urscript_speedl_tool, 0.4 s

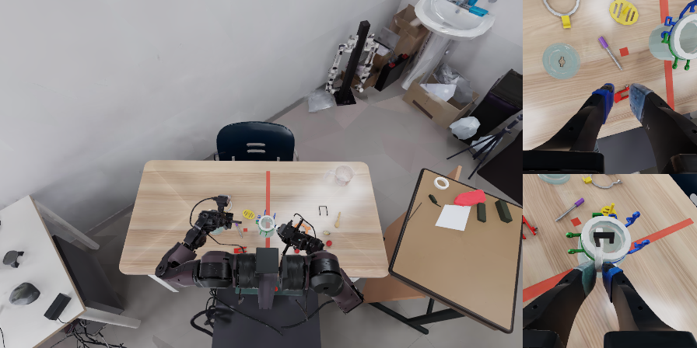R 74 1204 441, -66 51 54, 50 -24 83, 5. L -134 1150 464, 25 90 35, 96 -18 -22, 14. Camera 1337, 0 86 51, 100 0 0

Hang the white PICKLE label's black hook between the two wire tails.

speedl(in_tool([-0.073, -0.036, 0.022, 0.29, -0.22, 0.33]), a=5) # right
rq_move(255) # right
speedl(in_tool([-0.017, -0.047, -0.010, 0.26, 0.06, 0.25]), a=5) # left
rq_move(217) # left
